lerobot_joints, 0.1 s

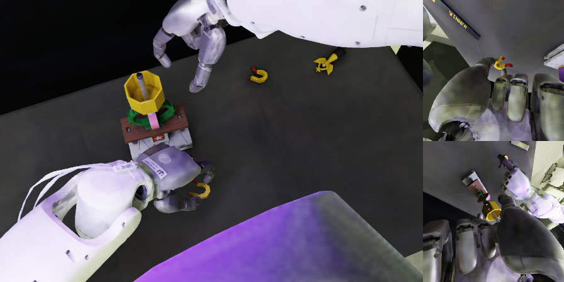R joints 117 -30 -31 77 -62 28 3, 519 -58 252, -29 27 -92, -94 -25 22, 61, tips -36 -60 204, -34 -132 202, -14 -76 99, 6 -79 90, 22 -88 79. L joints 66 -41 2 99 -113 17 7, 367 -21 89, -18 -27 -95, 72 -69 6, 28, tips -44 78 196, -42 115 196, -18 73 100, 1 74 93, 22 80 85. Camera 187 29 789, 35 -14 -93, -37 -93 0
{"right_j1.pos": 117.0, "right_j2.pos": -29.8, "right_j3.pos": -30.7, "right_j4.pos": 76.6, "right_j5.pos": -62.0, "right_j6.pos": 28.4, "right_j7.pos": 2.6, "right_grip.pos": 64, "right_thumb_x.pos": -36.4, "right_thumb_y.pos": -60.4, "right_thumb_z.pos": 204.1, "right_index_x.pos": -33.8, "right_index_y.pos": -132.0, "right_index_z.pos": 202.1, "right_middle_x.pos": -13.6, "right_middle_y.pos": -76.4, "right_middle_z.pos": 99.5, "right_ring_x.pos": 5.9, "right_ring_y.pos": -79.0, "right_ring_z.pos": 90.2, "right_little_x.pos": 22.2, "right_little_y.pos": -87.8, "right_little_z.pos": 79.2, "left_j1.pos": 66.2, "left_j2.pos": -41.1, "left_j3.pos": 2.1, "left_j4.pos": 98.7, "left_j5.pos": -112.6, "left_j6.pos": 17.4, "left_j7.pos": 6.6, "left_grip.pos": 29, "left_thumb_x.pos": -44.4, "left_thumb_y.pos": 78.3, "left_thumb_z.pos": 195.8, "left_index_x.pos": -41.7, "left_index_y.pos": 114.9, "left_index_z.pos": 196.2, "left_middle_x.pos": -18.3, "left_middle_y.pos": 73.3, "left_middle_z.pos": 99.9, "left_ring_x.pos": 1.0, "left_ring_y.pos": 74.2, "left_ring_z.pos": 93.0, "left_little_x.pos": 21.6, "left_little_y.pos": 80.3, "left_little_z.pos": 85.3}

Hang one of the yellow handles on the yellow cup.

{"right_j1.pos": 116.5, "right_j2.pos": -30.1, "right_j3.pos": -30.4, "right_j4.pos": 76.8, "right_j5.pos": -59.4, "right_j6.pos": 29.1, "right_j7.pos": 0.4, "right_grip.pos": 63, "right_thumb_x.pos": -36.4, "right_thumb_y.pos": -60.4, "right_thumb_z.pos": 204.1, "right_index_x.pos": -33.8, "right_index_y.pos": -132.0, "right_index_z.pos": 202.1, "right_middle_x.pos": -13.6, "right_middle_y.pos": -76.4, "right_middle_z.pos": 99.5, "right_ring_x.pos": 5.9, "right_ring_y.pos": -79.0, "right_ring_z.pos": 90.2, "right_little_x.pos": 22.2, "right_little_y.pos": -87.8, "right_little_z.pos": 79.2, "left_j1.pos": 65.9, "left_j2.pos": -42.7, "left_j3.pos": 3.0, "left_j4.pos": 100.0, "left_j5.pos": -111.4, "left_j6.pos": 17.3, "left_j7.pos": 5.2, "left_grip.pos": 0, "left_thumb_x.pos": -44.4, "left_thumb_y.pos": 78.3, "left_thumb_z.pos": 195.8, "left_index_x.pos": -41.7, "left_index_y.pos": 114.9, "left_index_z.pos": 196.2, "left_middle_x.pos": -18.3, "left_middle_y.pos": 73.3, "left_middle_z.pos": 99.9, "left_ring_x.pos": 1.1, "left_ring_y.pos": 74.1, "left_ring_z.pos": 93.1, "left_little_x.pos": 21.6, "left_little_y.pos": 80.3, "left_little_z.pos": 85.3}
